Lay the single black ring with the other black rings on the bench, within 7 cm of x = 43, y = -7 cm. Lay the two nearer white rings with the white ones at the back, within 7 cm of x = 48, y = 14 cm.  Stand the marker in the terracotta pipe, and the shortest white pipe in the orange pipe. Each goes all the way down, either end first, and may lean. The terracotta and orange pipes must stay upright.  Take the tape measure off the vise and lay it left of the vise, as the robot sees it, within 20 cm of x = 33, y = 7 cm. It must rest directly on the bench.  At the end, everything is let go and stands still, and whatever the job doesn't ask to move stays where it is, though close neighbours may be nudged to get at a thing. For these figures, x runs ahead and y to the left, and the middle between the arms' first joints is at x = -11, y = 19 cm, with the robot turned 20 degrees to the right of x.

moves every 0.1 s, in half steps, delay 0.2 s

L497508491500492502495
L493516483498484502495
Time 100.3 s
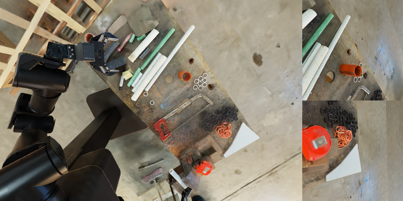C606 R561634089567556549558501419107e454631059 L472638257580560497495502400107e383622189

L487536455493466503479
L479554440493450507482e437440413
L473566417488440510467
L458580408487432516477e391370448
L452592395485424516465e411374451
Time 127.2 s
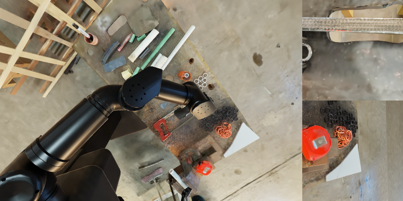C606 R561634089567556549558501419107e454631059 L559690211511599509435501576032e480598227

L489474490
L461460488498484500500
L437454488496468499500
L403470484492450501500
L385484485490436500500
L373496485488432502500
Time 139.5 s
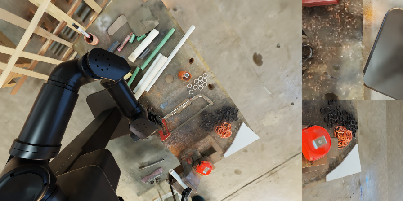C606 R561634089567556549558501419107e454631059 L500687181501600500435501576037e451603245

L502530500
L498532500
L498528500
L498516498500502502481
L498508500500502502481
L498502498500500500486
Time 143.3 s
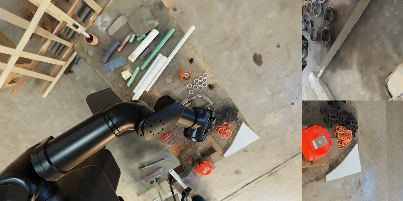C606 R561634089567556549558501419107e454631059 L590686181559581494509500600023e492592211

L500508500500500500507
hold
hold
hold
hold
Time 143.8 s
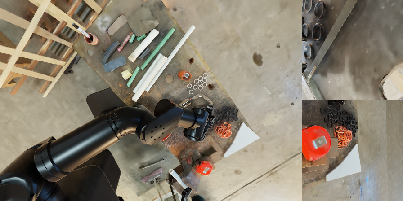C606 R561634089567556549558501419107e456631058 L590688182559581495508500600031e492593209

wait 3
R507496509495494503500 L494488499
R515490519491486507500 L488474500
R535496534482470513495 L462446508500500500514
R548508544472456520495 L441424515500500498514
R553536537468450521485 L416418519498500498537
R550558528466452521487 L401420521496500499529
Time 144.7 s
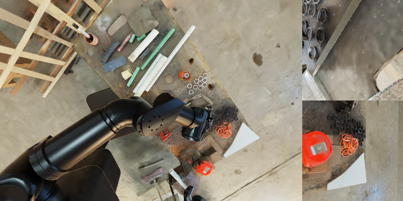C606 R566635096550568553573500432104e471627048 L582680183558581496508498600042e488589220

R536554516475466518487 L401428521496502499540
R527532508484478510494 L410430520498500498527
R514512504493490503500 L437450512498500500524
R504504501 L460466508498500500512
L485482504498500498506
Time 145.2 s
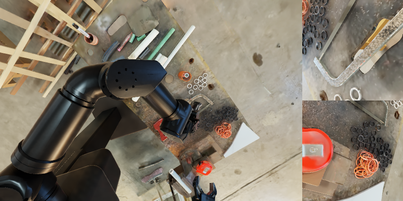C606 R573646100526582550588500453088e493616038 L560664188558581495508500600094e475582242

L496492501
hold
hold
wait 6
R503508505500500500515
R505516509500500500515
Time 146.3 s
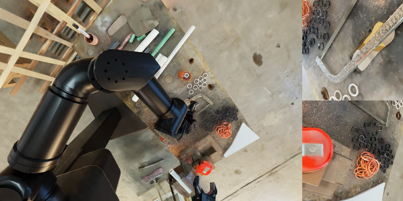C606 R573646100526582550589500454088e494616038 L558662189559581495508500600100e472580245

R507530517500500500511
R511538522
R512542528
R514544529
R510536524
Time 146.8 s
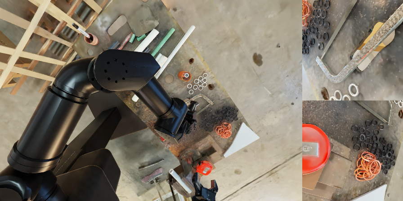C606 R576653104526583550589500454103e494618041 L558662189559581495508500600100e472580245

R507526517
R504512511500502500460
R501504504500502500460
R502500502500500500465
R502500500500500500479
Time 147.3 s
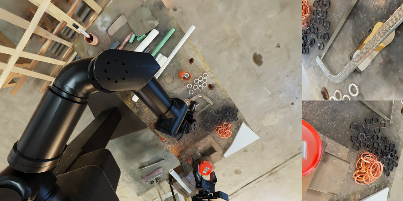C606 R577658108526583550589500454081e495620045 L558662189559581495508500600100e472580245

R500500500500500500479
R500500500500500500479
hold
R500486502
R499470504
R489464543500502498490
R479468580500506498490
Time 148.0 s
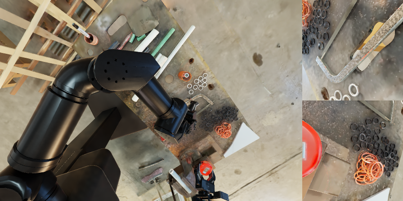C606 R576657108525583550589501453082e496621048 L558662189559581495508500600100e472580245

R464480622502504498490
R462486636503506496490
R459512639504506499490
R461536631504506499490
R460580609504508503490
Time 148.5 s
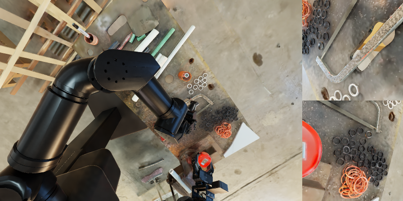C606 R570654132531583547584498446082e497626062 L558662189559581495508500600100e472580245

R464604587503508505490
R471622552501506506490
R481624529
R489598508
R488572500
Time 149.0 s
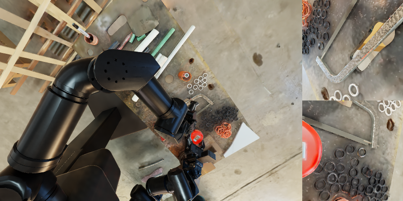C606 R565678151534582546582499442082e486633082 L558662189559581495508500600100e472580245

R498542500
R498530500e507498483
R500514502500500500517e516498478
R505502495498500498517
R506496499500500498515
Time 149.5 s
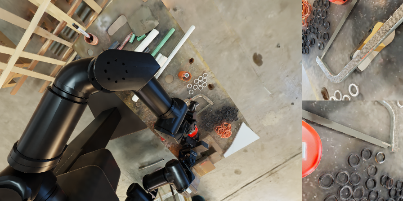C606 R562690151532583546581501442083e482634082 L558662189559581495508500600100e472580245

R500498500500500500505
hold
hold
R500486500
R500472500
R502432500
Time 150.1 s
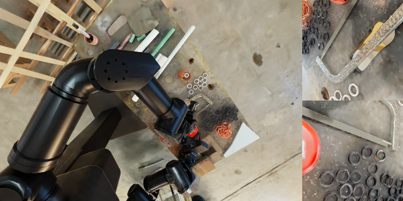C606 R563689151532583546581501442098e484634080 L558662189559581495508500600100e472580245

R501404496e535490481
R498386489e539488474
R493390479
R491420482
R496448487
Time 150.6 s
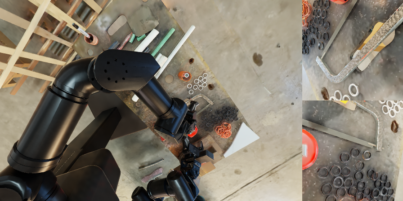C606 R561668148531583545581501441098e488633078 L558662189559581495508500600100e472580245

R486484502
R484502510
R494504501
R496502499
R496504501
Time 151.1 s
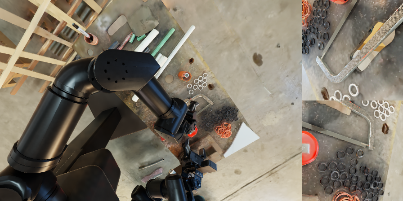C606 R561661146533583546581500442098e488633080 L558662189559581495508500600100e472580245

R496504501
hold
hold
hold
hold
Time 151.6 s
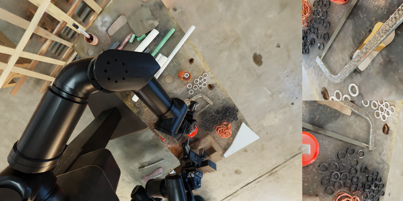C606 R560661146533583546581500442098e488633080 L558662189559581495508500600100e472580245

hold
hold
hold
hold
hold
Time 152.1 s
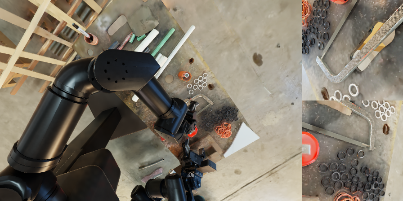C606 R560661146533583546581500442098e488633080 L558662189559581495508500600100e472580245

hold
hold
hold
hold
hold
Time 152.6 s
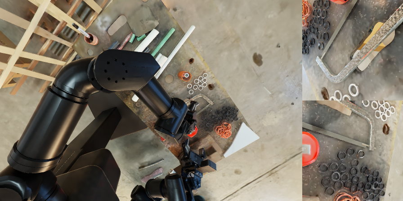C606 R560661146533583546581500442098e488633080 L558662189559581495508500600100e472580245

done
